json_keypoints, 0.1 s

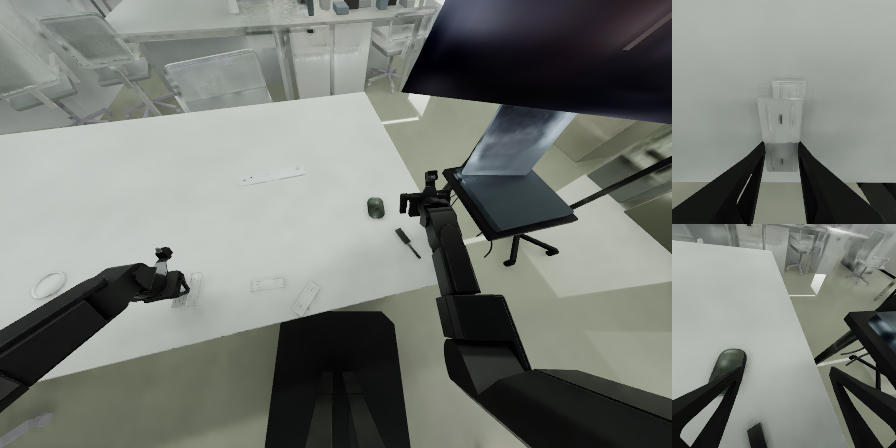R 613 -262 146, 85 -8 -51, 0 -99 15, 99. L 317 490 48, 0 1 -100, 18 -98 -1, 37. Base. Camera 218 22 650, 49 -1 -87, 0 -100 1
{"right": {"points": [510.5, -252.7, 208.0, 612.8, -203.1, 137.2, 613.3, -320.8, 155.5]}, "left": {"points": [317.2, 488.5, 167.6, 321.9, 461.4, 47.3, 311.4, 517.9, 47.9]}, "base": [0.0, 0.0, 0.000]}

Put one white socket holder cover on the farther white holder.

{"right": {"points": [510.7, -252.7, 208.2, 613.1, -203.1, 137.4, 613.5, -320.8, 155.8]}, "left": {"points": [321.0, 487.6, 157.4, 324.4, 467.0, 37.0, 316.0, 512.5, 37.9]}}
